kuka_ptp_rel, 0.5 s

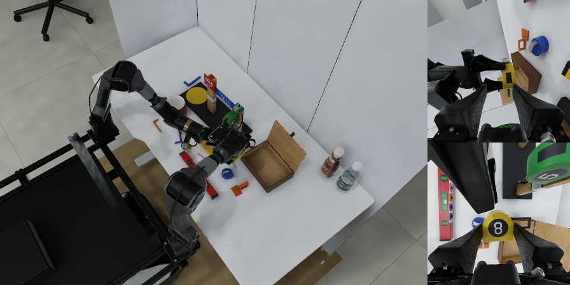R joints 19 89 -64 14 53 -87, 315 -169 118, 23 27 -93, 96 8 26, 60. L joints -47 113 -52 25 -57 98, 292 -114 124, 39 -92 -4, 30 17 -94, 50. Camera -151 -672 1291, 31 42 -85, 81 -59 0

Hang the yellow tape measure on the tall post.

R: PTP_REL {A1 1.14, A2 -1.96, A3 1.41, A4 0.28, A5 -0.33, A6 0.03}
R: GRIP(19.3)
L: GRIP(50.0)
